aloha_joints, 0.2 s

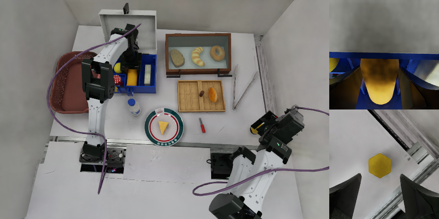R joints -39 31 24 -36 3 4, 149 -435 107, 51 -50 -70, -70 -72 0, 66. L joints -12 140 122 -68 1 -14, 446 211 35, 5 0 -100, 4 -100 0, 53. Camera -26 25 839, 31 0 -95, 5 -100 2
[-0.216, 2.447, 2.130, -1.185, 0.010, -0.237, 0.61, -0.673, 0.549, 0.415, -0.636, 0.061, 0.072, 0.77]

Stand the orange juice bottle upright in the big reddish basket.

[-0.217, 2.443, 2.174, -1.258, 0.006, -0.236, 0.14, -0.673, 0.549, 0.415, -0.636, 0.061, 0.072, 0.77]
